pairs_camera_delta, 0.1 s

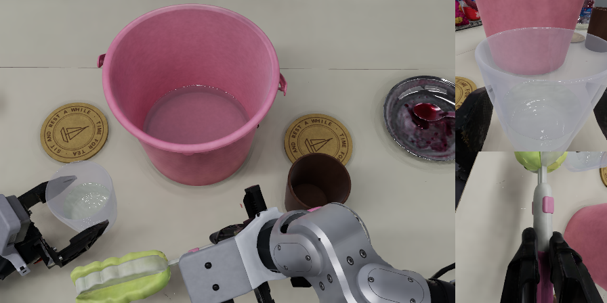R -5 104 567, -50 17 85, -33 -94 -1, 6. L -183 66 663, 78 -51 36, 62 69 -36, 75. Camera 693, 0 -42 -91

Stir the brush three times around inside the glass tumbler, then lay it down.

R: position x=+0 y=-18 z=-24 rotation rx=+7.9 ry=+0.0 rz=-9.1 grip=-6 | L: position x=+7 y=+1 z=-12 rotation rx=+2.0 ry=-1.5 rz=-3.6 grip=-41
